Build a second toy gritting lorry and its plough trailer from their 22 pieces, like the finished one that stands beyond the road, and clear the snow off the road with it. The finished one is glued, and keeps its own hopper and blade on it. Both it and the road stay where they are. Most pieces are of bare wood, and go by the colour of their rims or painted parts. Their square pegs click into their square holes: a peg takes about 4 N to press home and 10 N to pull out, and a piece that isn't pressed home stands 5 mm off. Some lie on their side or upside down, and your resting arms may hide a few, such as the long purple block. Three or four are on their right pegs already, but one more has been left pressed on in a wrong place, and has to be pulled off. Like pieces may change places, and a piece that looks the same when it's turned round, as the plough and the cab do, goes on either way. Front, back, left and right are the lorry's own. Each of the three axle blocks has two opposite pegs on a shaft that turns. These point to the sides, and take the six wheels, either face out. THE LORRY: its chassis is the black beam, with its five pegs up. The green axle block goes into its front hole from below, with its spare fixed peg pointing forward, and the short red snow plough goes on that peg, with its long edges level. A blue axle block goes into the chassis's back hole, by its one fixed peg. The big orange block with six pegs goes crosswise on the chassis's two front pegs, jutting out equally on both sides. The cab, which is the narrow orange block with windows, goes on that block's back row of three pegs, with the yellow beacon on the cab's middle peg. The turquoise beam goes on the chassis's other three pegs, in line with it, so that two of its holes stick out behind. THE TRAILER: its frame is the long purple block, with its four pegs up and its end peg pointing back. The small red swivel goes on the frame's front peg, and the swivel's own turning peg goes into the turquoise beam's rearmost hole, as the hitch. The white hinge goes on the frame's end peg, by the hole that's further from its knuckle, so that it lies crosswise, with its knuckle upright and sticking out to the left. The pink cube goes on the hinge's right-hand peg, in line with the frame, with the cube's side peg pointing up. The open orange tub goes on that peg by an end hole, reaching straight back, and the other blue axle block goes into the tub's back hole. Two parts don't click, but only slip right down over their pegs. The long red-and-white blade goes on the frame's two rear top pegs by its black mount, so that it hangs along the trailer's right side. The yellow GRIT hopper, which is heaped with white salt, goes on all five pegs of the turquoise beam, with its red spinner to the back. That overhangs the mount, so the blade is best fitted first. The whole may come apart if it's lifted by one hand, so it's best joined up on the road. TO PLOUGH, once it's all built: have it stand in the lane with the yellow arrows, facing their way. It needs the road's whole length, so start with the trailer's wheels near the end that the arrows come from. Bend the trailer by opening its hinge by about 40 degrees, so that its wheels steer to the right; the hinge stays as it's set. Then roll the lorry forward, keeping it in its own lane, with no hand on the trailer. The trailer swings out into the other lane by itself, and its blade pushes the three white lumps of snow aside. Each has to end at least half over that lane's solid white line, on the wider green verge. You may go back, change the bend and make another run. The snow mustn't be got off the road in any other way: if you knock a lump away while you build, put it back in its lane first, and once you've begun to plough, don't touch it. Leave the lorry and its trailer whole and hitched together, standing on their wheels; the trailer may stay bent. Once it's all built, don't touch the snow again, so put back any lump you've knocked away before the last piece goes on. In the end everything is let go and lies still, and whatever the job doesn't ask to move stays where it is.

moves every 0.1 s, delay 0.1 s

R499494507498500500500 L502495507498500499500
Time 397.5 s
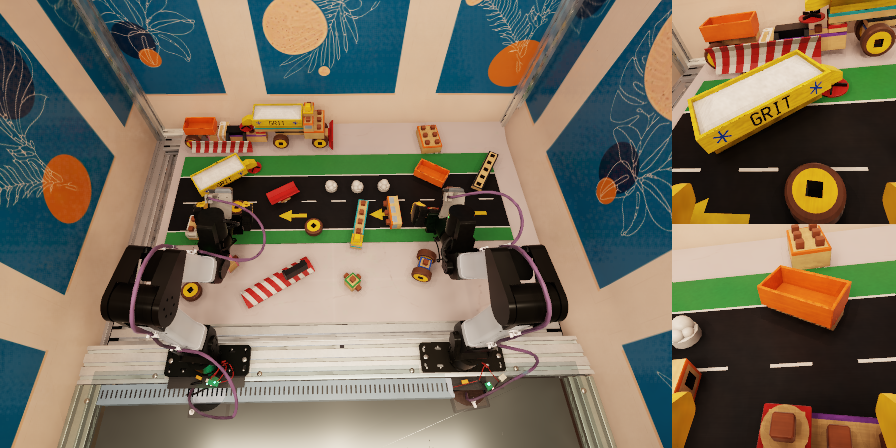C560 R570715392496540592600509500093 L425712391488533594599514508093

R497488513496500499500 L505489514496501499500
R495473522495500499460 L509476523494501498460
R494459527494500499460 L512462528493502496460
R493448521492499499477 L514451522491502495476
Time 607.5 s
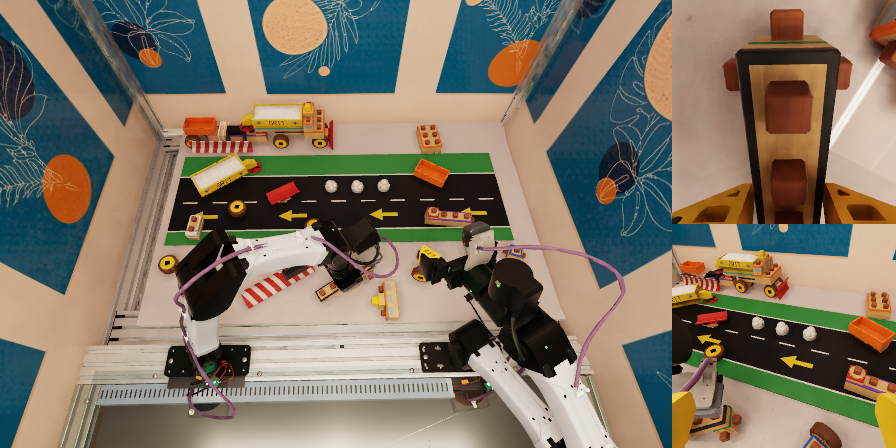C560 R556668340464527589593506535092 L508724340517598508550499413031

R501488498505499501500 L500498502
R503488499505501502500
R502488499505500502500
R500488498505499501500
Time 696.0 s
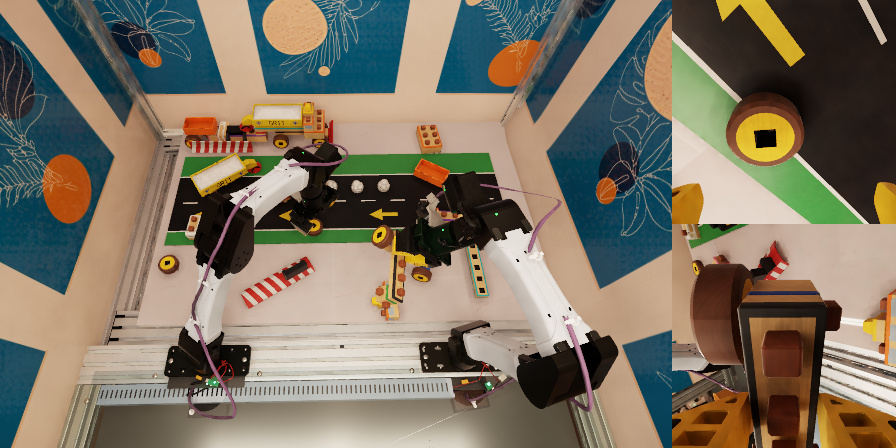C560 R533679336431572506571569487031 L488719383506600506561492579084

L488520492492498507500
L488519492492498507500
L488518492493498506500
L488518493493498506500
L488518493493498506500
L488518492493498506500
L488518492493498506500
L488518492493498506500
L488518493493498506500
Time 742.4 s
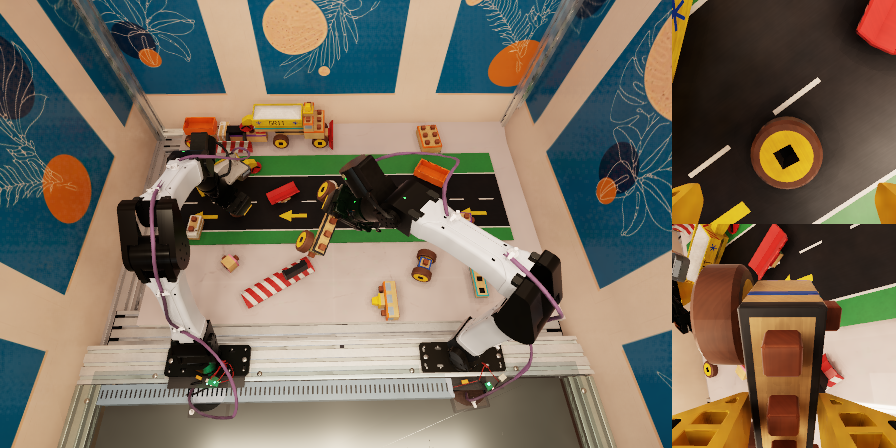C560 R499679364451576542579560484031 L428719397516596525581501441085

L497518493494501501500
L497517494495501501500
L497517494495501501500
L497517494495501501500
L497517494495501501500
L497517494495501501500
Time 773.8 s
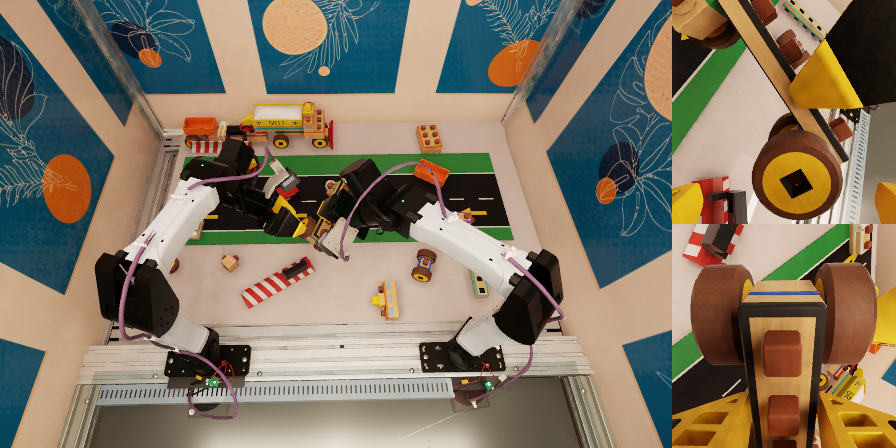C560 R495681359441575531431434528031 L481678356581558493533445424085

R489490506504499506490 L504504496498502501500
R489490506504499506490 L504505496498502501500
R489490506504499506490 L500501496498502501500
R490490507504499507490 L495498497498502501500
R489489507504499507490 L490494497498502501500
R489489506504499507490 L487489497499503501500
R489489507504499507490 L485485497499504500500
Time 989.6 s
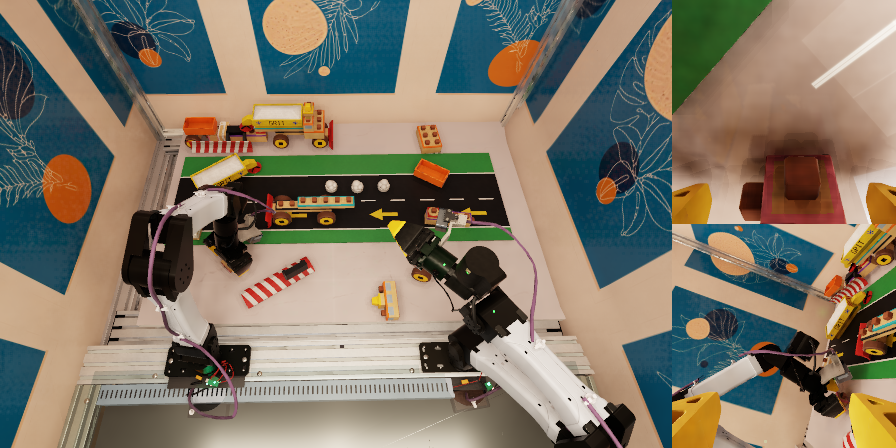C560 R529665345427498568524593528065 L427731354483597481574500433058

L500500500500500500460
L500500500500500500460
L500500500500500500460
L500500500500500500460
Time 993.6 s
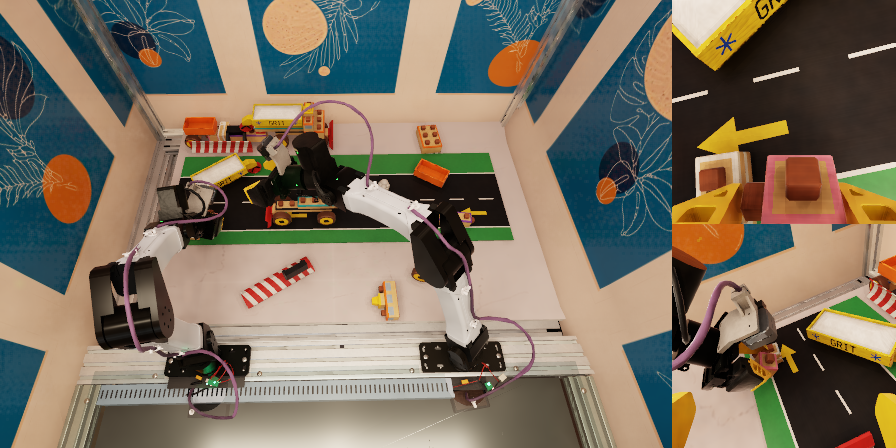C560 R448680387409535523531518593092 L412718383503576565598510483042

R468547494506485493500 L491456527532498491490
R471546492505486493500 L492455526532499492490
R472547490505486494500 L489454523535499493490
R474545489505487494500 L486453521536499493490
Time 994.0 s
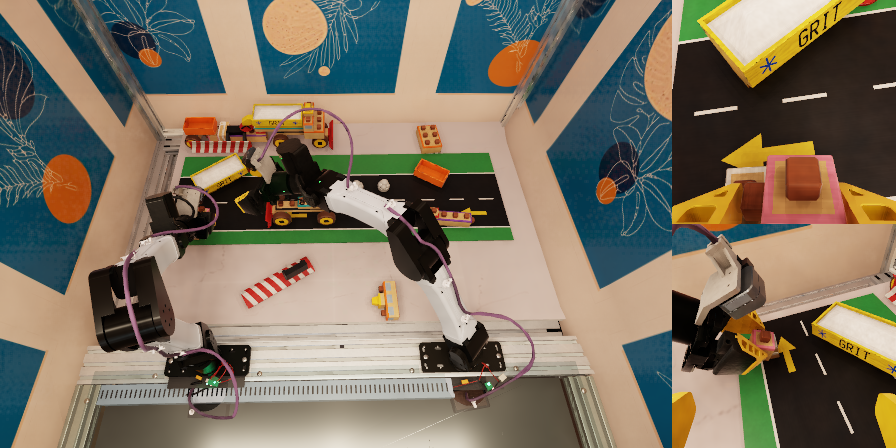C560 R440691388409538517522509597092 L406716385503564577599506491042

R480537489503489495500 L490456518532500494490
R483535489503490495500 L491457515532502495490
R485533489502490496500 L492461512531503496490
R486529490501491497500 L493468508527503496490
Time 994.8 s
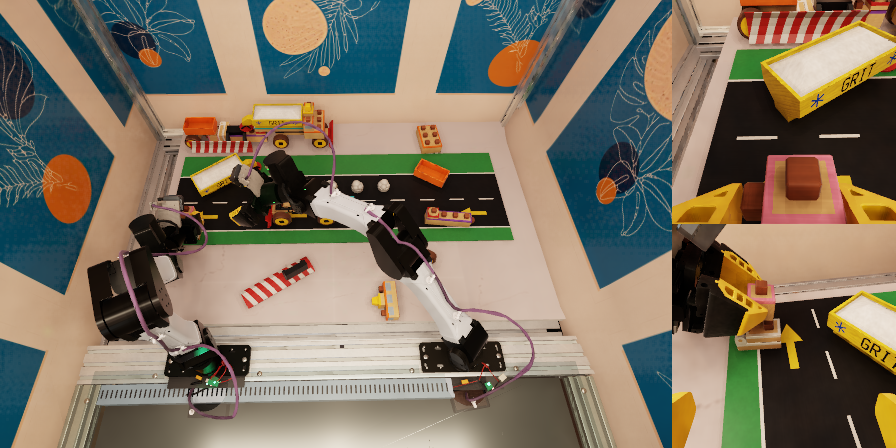C560 R433702387409540512512500599092 L398715385501539592600499499042

R493520489497494497500 L504477508515505501490
R494520489497494497500 L504478509514505501490
R495521489497494497500 L505481509512505501490
R495521489496495497500 L505481508511504500490
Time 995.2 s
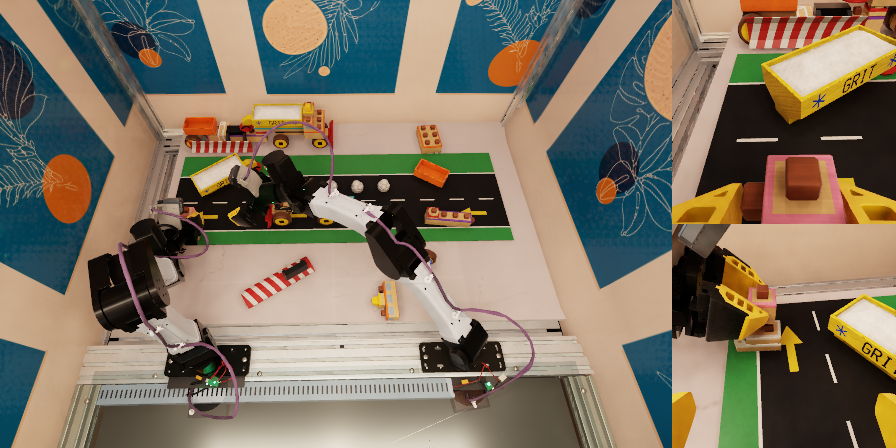C560 R432702387409540511511498599092 L398717385502536593600499498042

R495521489496495497500 L505479507511504500490
R495521489496495497500 L505479507511504501490
R495520490496495497500 L505480507510504500490
R495520490496495497500 L505480507510504500490
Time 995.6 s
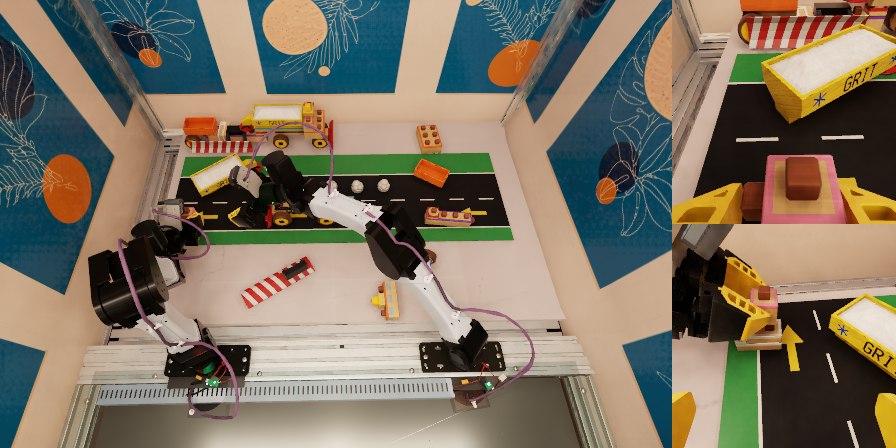C560 R432703387409541511511498599092 L398717385502535594600500498042

R495519489496495497500 L505479507510504500490
R496520489496495497500 L505479507510504500490
R496520489496495497500 L505479507510505500490
R496520489496495498500 L505480506509505500490
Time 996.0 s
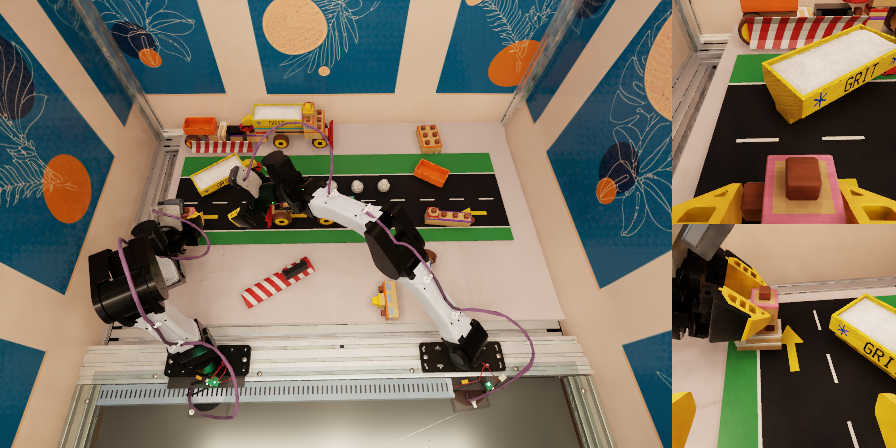C560 R432703387409541511511498599092 L398717386502535594600500498042

R496519489496496498500 L505480506509504500490
R496520490496496497500 L506479507509504500490
R496520490496496497500 L506479507509504500490
R496520490496496497500 L506479507509504501490
R496520490496496497500 L506479507509504501490
R496520490496496497500 L506479507509504500490
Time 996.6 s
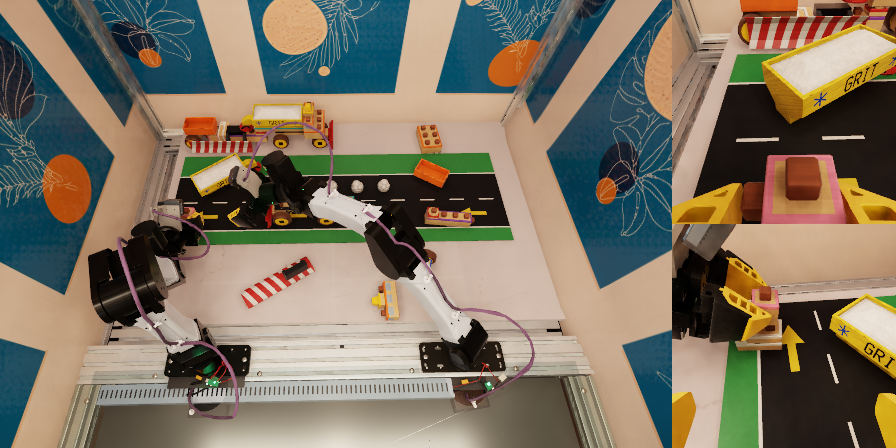C560 R432703387409541510510498599093 L398717386502535594600499498042

R497518491496496498500 L506479507509504500490
R498512493497497498500 L506479507509504501490
R500503497 L506479507509504500490
R500498499 L506479507509504500490
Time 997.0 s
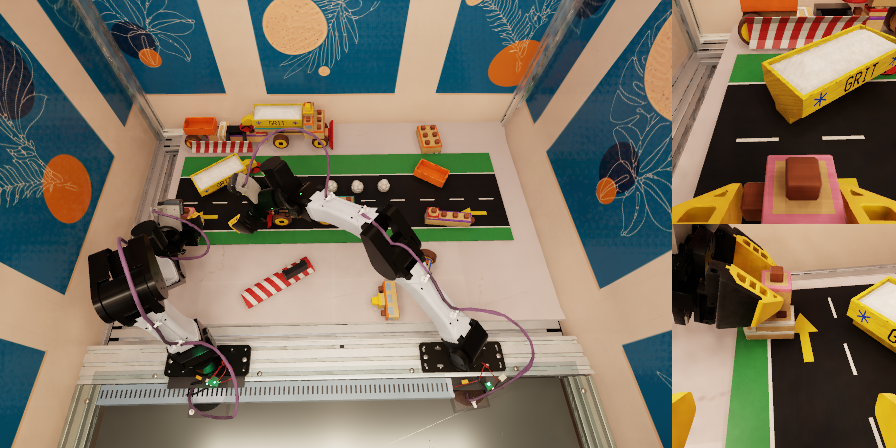C560 R431708384410544506508502600093 L398717386502535594600499498042

R500496500 L506479507509504501490
R500496500 L506479507509504500490
R500497500 L506479507509504500490
R500497500 L506479507509504500490
R500497500 L506479507509504501490
R500497500 L506479507509504500490
R500497500 L505480506509504501490
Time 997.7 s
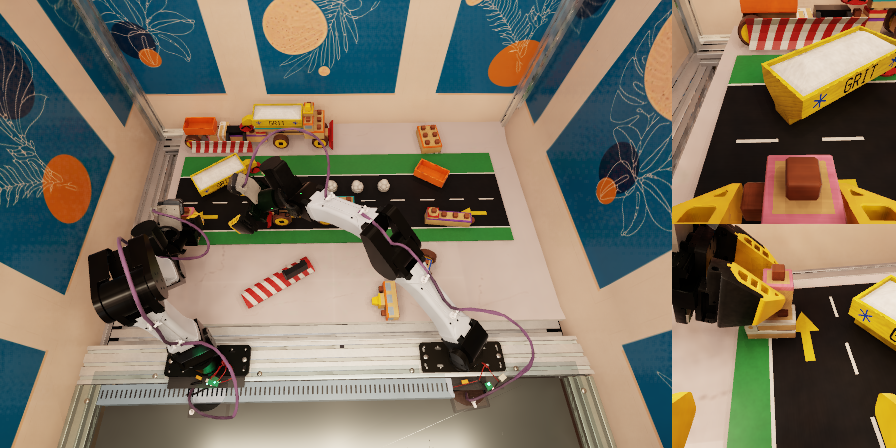C560 R431708384410544506507502600093 L398717386502534594600499498042

R500497500 L505481506508504501490
R500497500 L505482506508504501490
R500497500 L505482505508504501490
R500497500 L505483505508504501490
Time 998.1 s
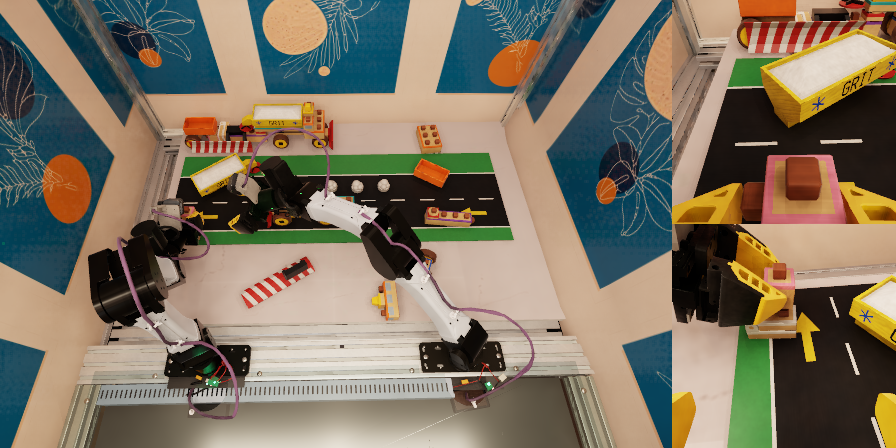C560 R431708384410543506507502600093 L398716386503533594600499498042

R500498500 L504483505508503501490
L504484505507503501490
L504485505507503500490
L504485505506503500490
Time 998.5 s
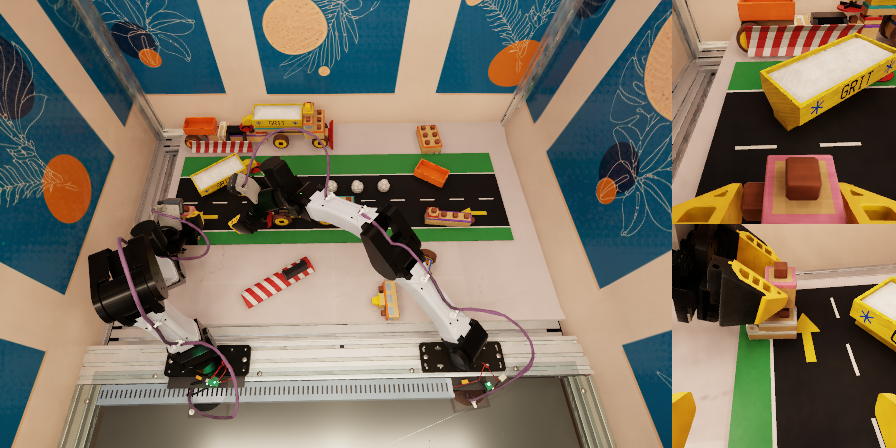C560 R431708384410543505507502600093 L398716386503532595600499497042

L504485505506503500490
L504489504507503501490
L504492504507503501490
L503495504507503501490
L503494504507503501490
L502491505508503501490
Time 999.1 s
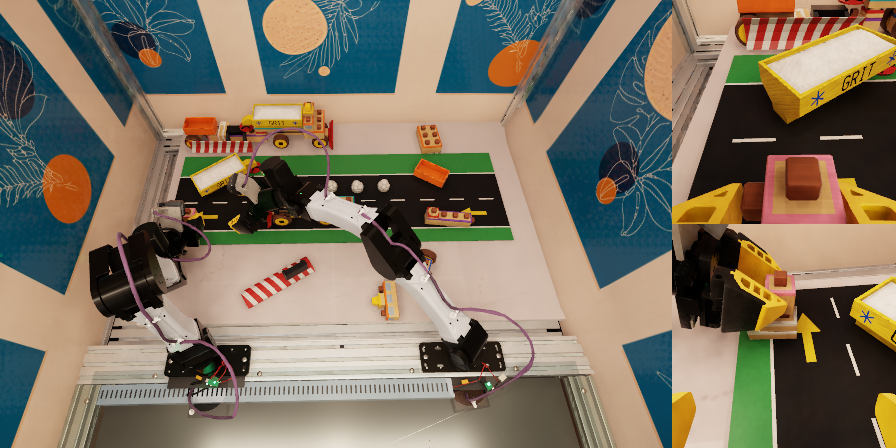C560 R431708384410543505507502600093 L398719386503533594600499497042

L502492504507503501490
L502492503506503501490
L503492502505502500490
L503492502505502500490
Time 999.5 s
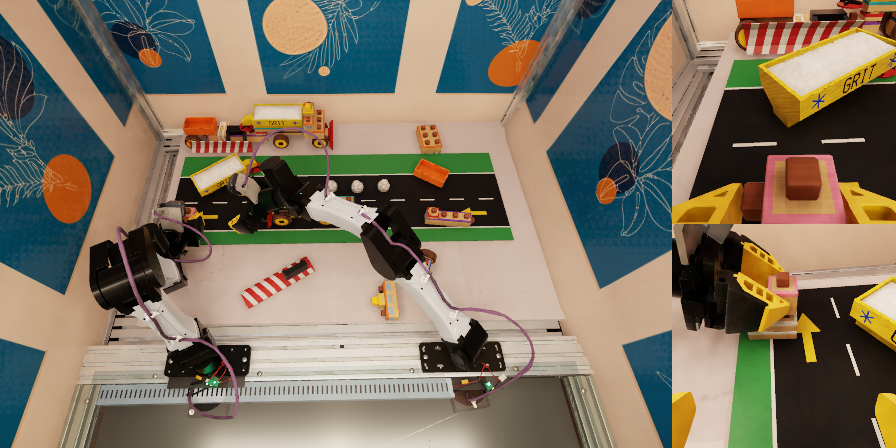C560 R431708384410543505507502600093 L398719387503531595600500497042

L503492502505502500490
L503492502504502500490
L503492502504502500490
L503492502504502500490
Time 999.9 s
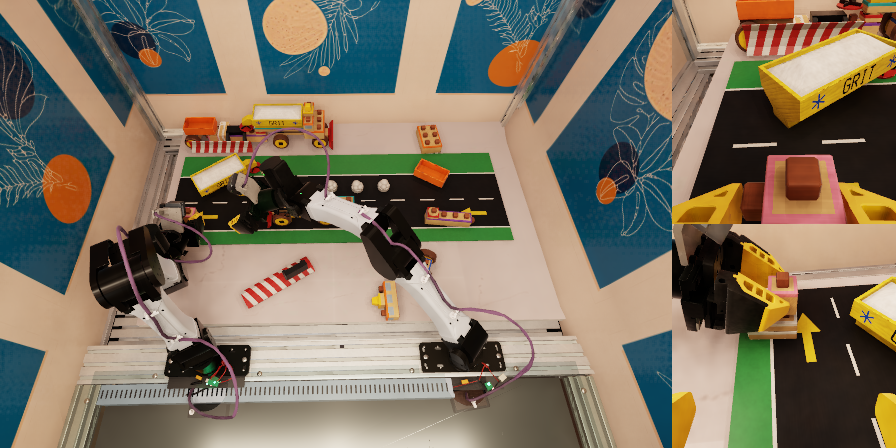C560 R431708384410543505507502600093 L398719387503530595600501497042

L503492502504502500490
L503492502504502500490
L503492502504502500490
L503492502504502500490
L503492502504502500490
L502492502504502500490
L501494502503501500490
L501495502
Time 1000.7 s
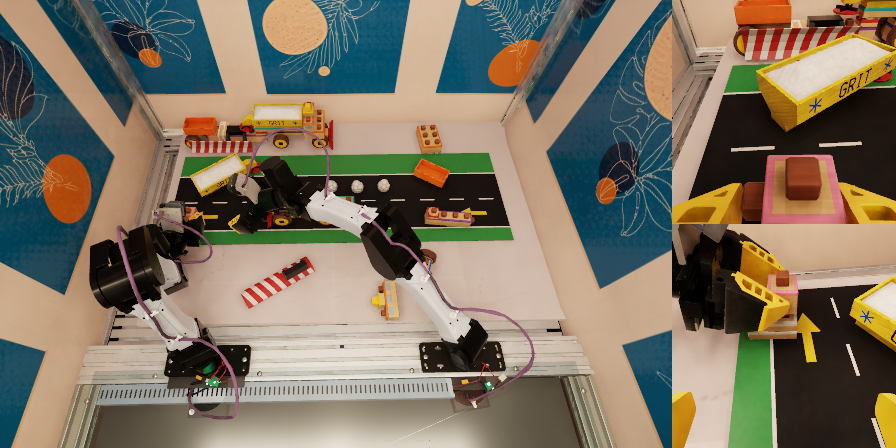C560 R431708384410543505507502600093 L399718387504528596600500496042

L501496501
L500496501
L501496501
L500495502
L501496502
L500496502
L500496502
L501496502
L500495502
L500495502
L501498501
L501501501
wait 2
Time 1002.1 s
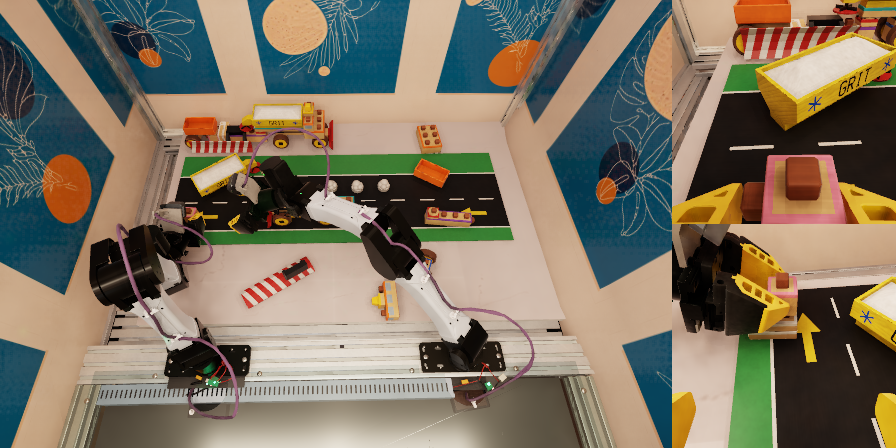C560 R431708384410543505507502600093 L399719387504528596600500496042

L501498501
L501498501
L500498501
L501498501
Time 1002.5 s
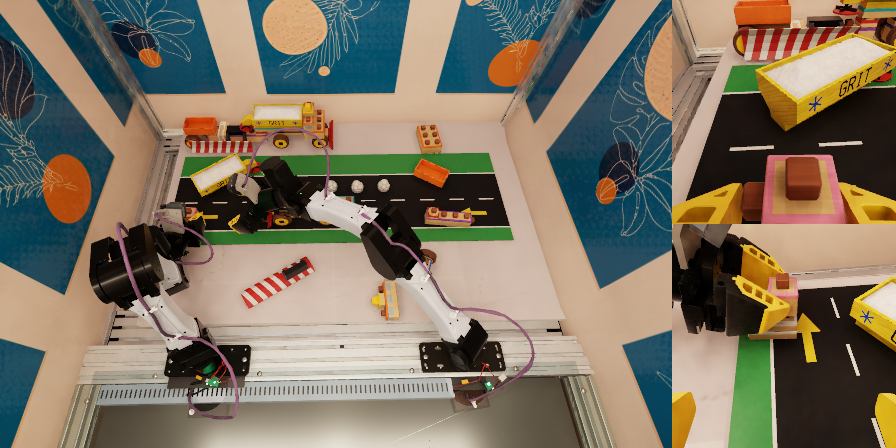C560 R431708384410543505507502600093 L399719387504527596600500496042

L501498501
L501498501
L501498501
L501498501
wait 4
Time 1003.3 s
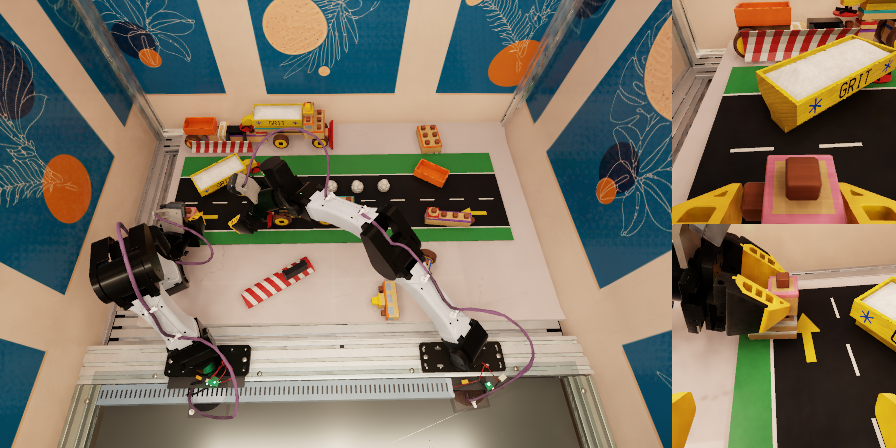C560 R431708384410543505507502600093 L399718387504527596600500496042

hold
L500501500
L499503500
L500503500
L500503500
L500502500
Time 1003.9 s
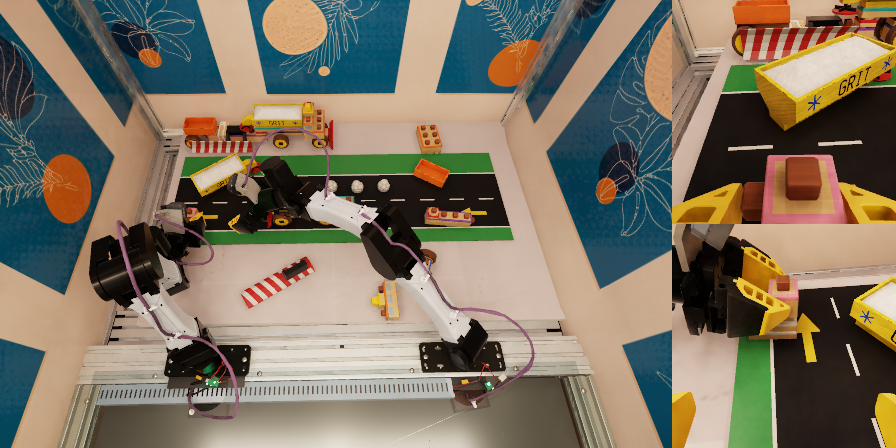C560 R431708384410543505507502600093 L399719387505527596600500495042

L500503500
L500502500
hold
hold
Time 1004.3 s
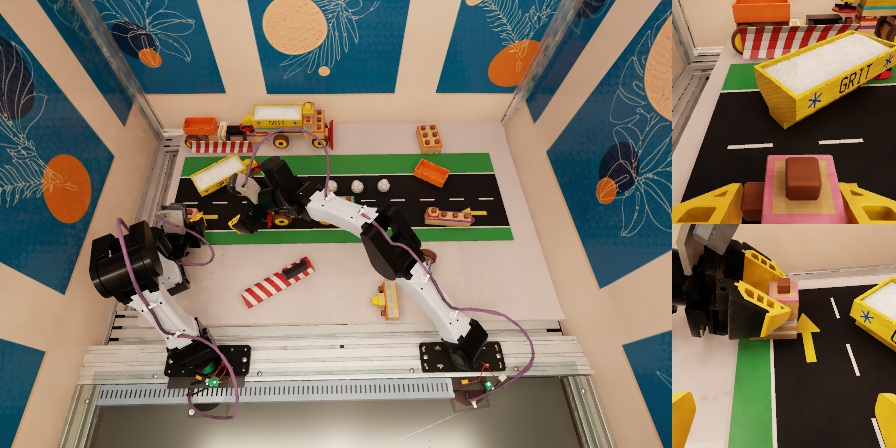C560 R431708384410543505507502600093 L399720387505527596600500495042

hold
hold
L500507499498499499490
L501513497496499499490
L501519495494499498490
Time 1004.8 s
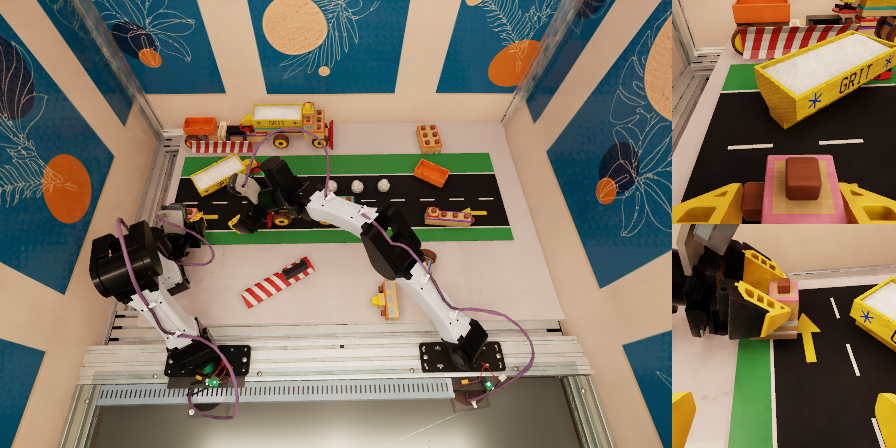C560 R431708384410543505507502600093 L399720387505526596600500495042

L501525492491498496490
L502531489488498495490
L504536486485498493490
L504541484482498493490
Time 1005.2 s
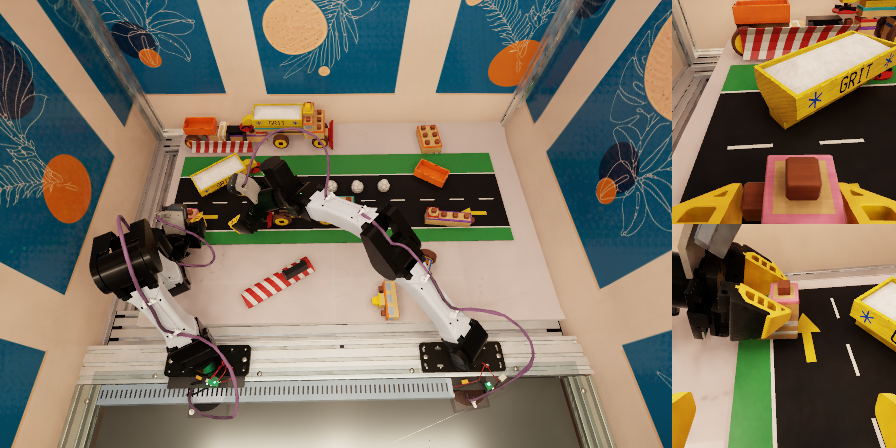C560 R431708384410543505507502600093 L399721387505526597600501495042

L505545481480497492490
L506545481481498493490
L505544481481498495490
L505543482480498494490
L505541482479497492490
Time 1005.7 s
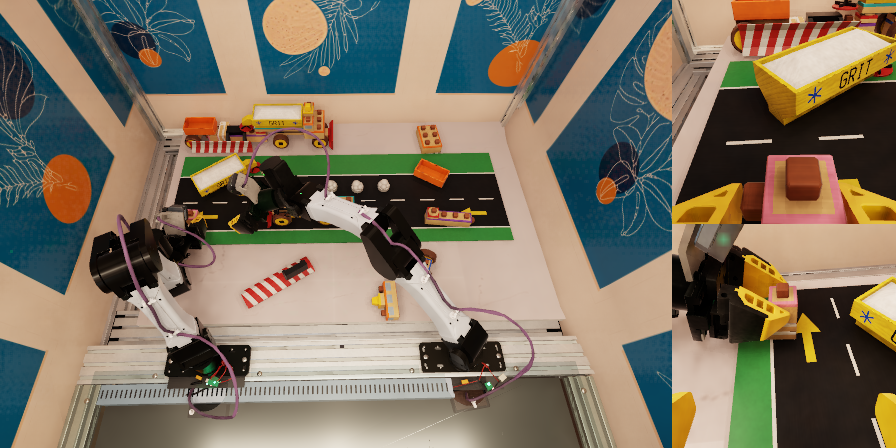C560 R431708384410543505507502600093 L399721387505526596600500495042

L504541483480497490490
L504541483482497489490
L504541484484497491490
L505541484486498492490
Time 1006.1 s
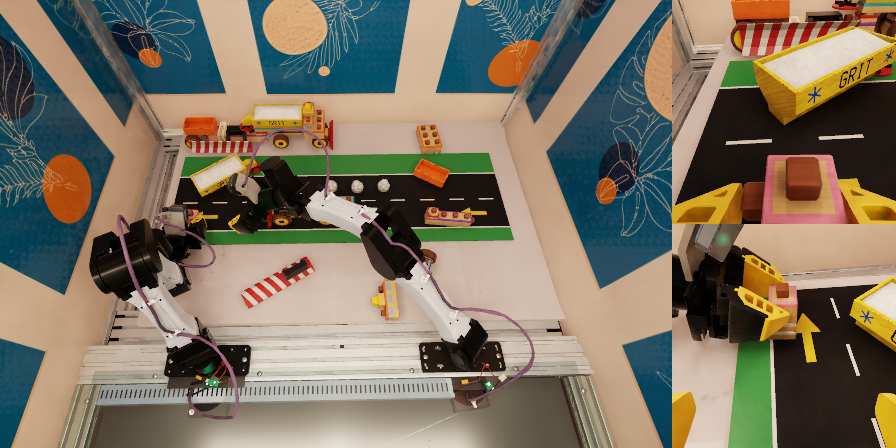C560 R431708384410543505507502600093 L399721387504526596600500495042

L503528490489498495490
L500515496492499497490
L499507499494499499490
L498500502497499500490
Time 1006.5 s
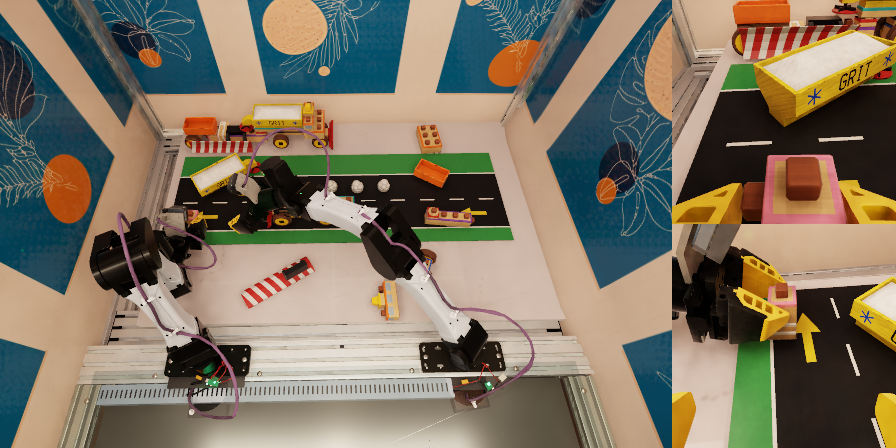C560 R431708384410543505507502600093 L399721386504524597600500496042

L498500501497499500490
L498501501497499500490
L498501501497499500490
L498501501497499500490
L498501501497499500490
L498501501497499500490
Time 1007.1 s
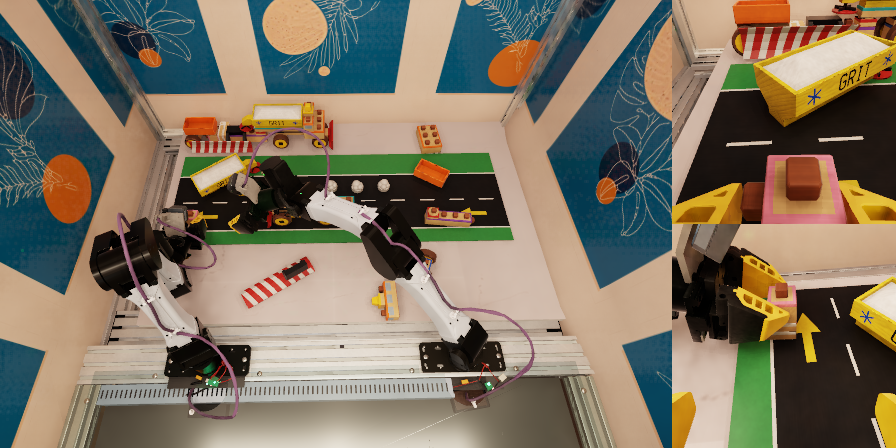C560 R431708384410543505507502600093 L399721386504525597600500496042

L497501502
L497501502
L497501502
L497500502
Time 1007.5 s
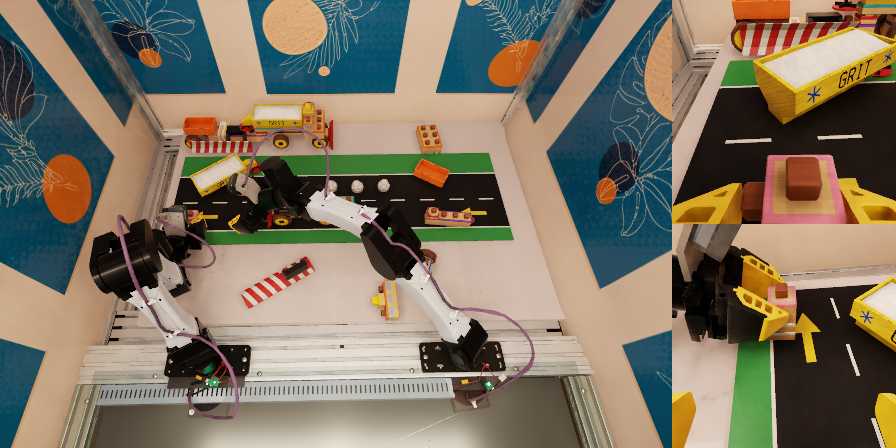C560 R431708384410543505507502600093 L399721386504526596600499496042

L497500502
L497500502
L497501502
L497500502
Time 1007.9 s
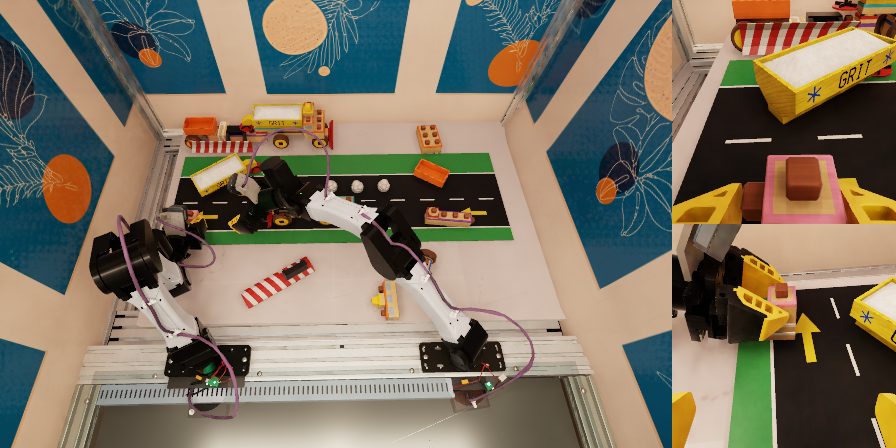C560 R431708384410543505507502600093 L399721386505527596600499496042

L498501502
L498501501
L498501501
L498500501
L498501501
L498501501
L498501501
L498501501
L498501501
L498500501
L498500501
R506498507501501500500 L499500501500500501535
R512495513 L499500501500500501535
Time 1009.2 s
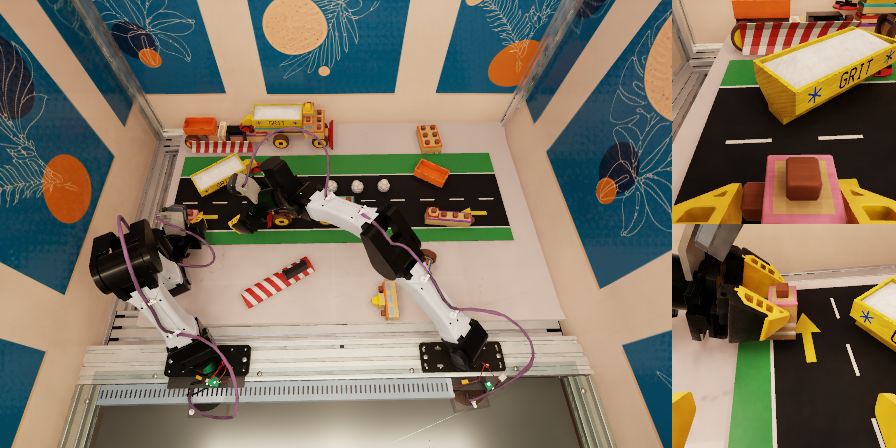C560 R431708384410543505507502600093 L399721387505527596600499495045

R520492521502503499493 L499498493500500501530
R529489530503504498493 L498494486
R526488525503503498500 L498492486
R528485523503503498500 L499492478
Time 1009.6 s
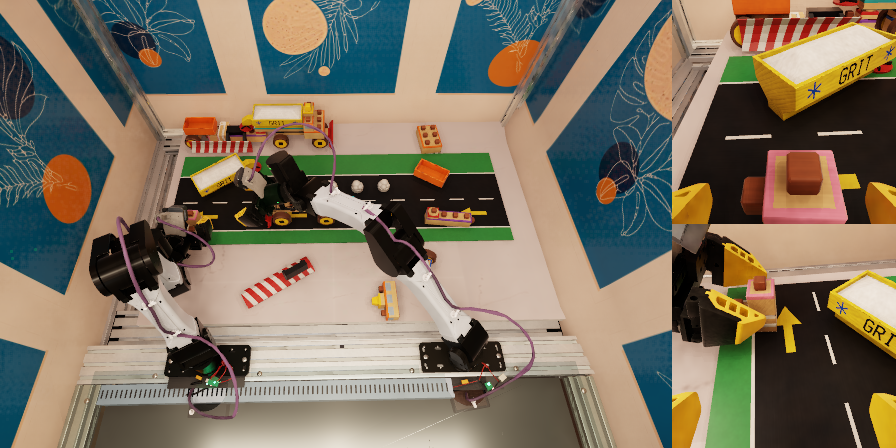C560 R438708392411544510511499599087 L398721385503528596600500497075

R529484520503502498500 L501493473
R531484520503502497500 L503492468
R534485520502502497500 L504489471
R538489522502502496500 L505488474500504499500
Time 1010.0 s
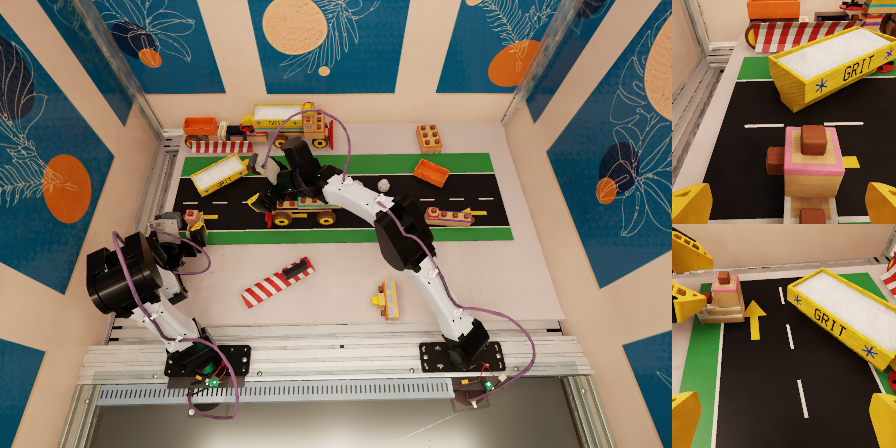C560 R446703400412545516515495599087 L396717377500527596600501499075

R540491523501503496500 L506489476500504499500
R541493520501502495500 L508491478499504498500
R540493517501502495500 L509495481498504497500
R540493516500502495500 L510496483497504497500
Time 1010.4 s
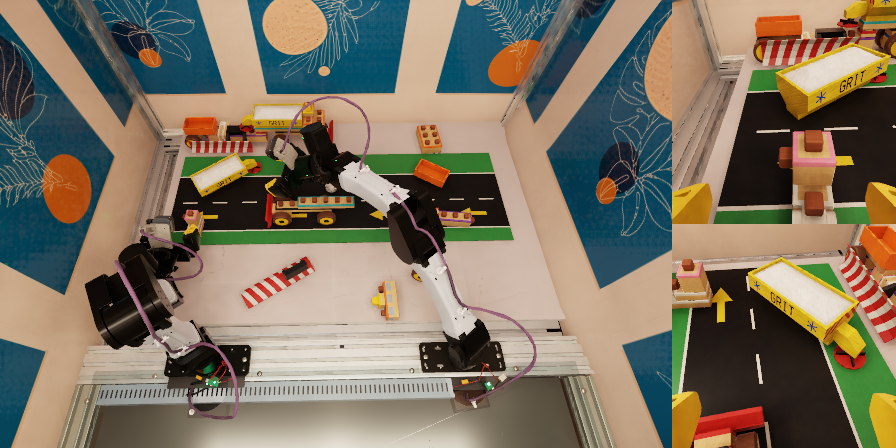C560 R458699410414547522521491597087 L396710372500524597600503499075

R541494514500502496500 L509499485497504497500
R542496514500502495500 L509502486497503497500
R543497513499502495500 L508505487496503496500
R543498511499502495500 L508506489497503496500
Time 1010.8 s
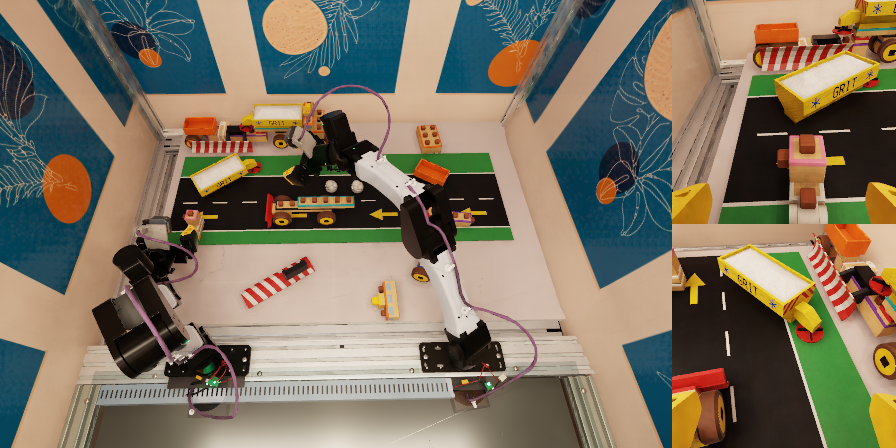C560 R471696418417549528525488596087 L396707370501525597600503498075

R543500510498502495500 L507506491498503497500
R543500508498502495500 L507506493498503498500
R544501507497502495500 L506505494499503498500
R545503505497502495500 L505503494
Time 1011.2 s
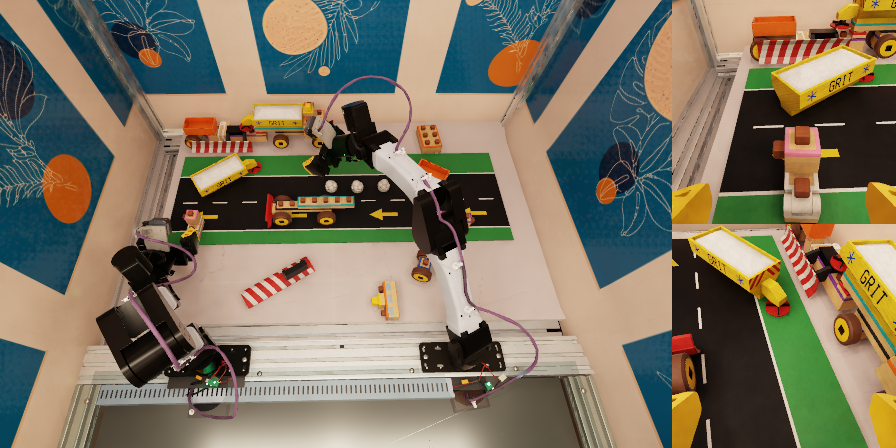C560 R485695424420551533529485594087 L397708368502527596600501498075

R545504504497502495500 L504502495
R531505499496500496500 L504502496
R531506498496500496500 L505501496
R533507497496500496500 L505501496
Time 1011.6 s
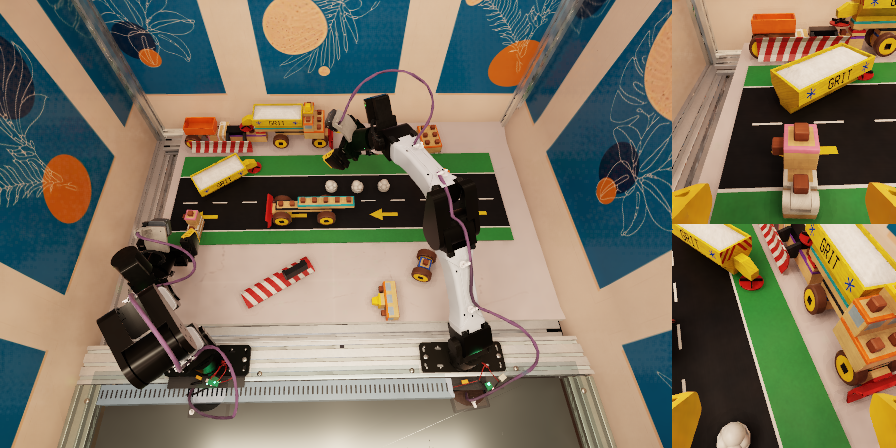C560 R498695429424554536533484593087 L397708368502528596600500498075

R540505499496501496500 L505501496
R546505500495502496500 L512500498500504499500
R549506500495502496500 L520499500499507497500
R547508497494502496500 L526498501499508496500
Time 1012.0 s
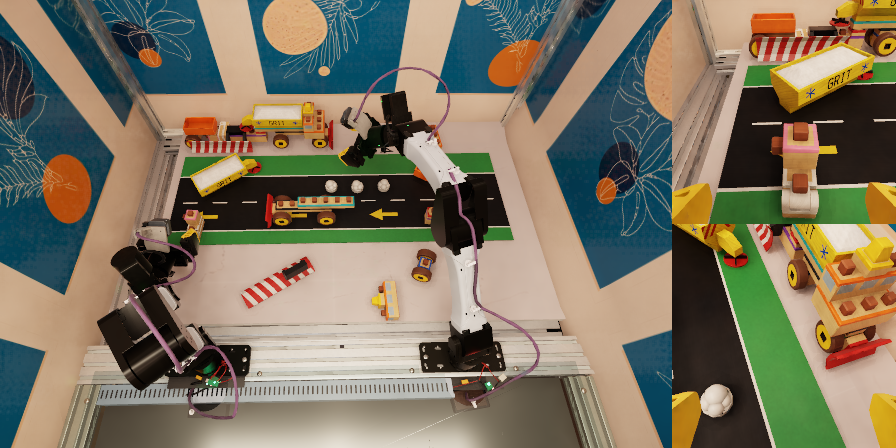C560 R511695432428557539536484592087 L398708368503528596600500497075

R544509494494501497500 L531500503496508493517
R542509492494501497500 L533501504494508490517
R543510491493501497500 L531501505492506487509
R543512489492501497500 L526501505490502486500
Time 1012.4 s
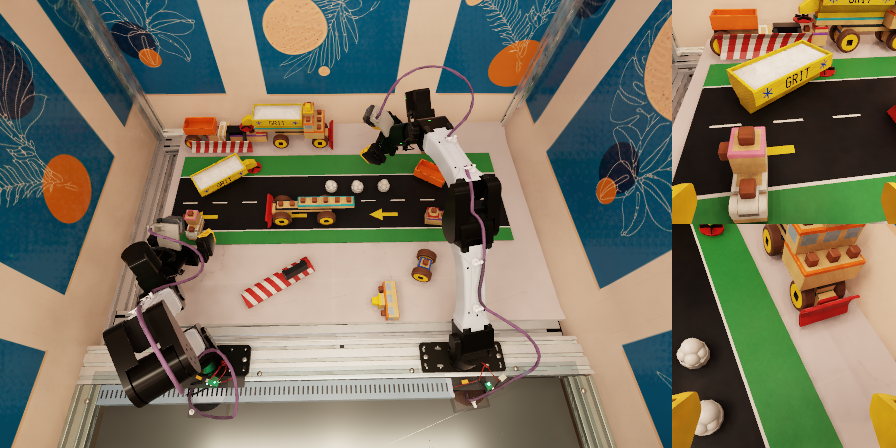C560 R526697434432560541540484590087 L410708369516532593599493485091

R543514488492501498500 L524501505489500486500
R543513487492501498500 L523502504487499486500
R542514485491501498500 L519503503486497486500
R542515483491501499500 L516504502485495486500
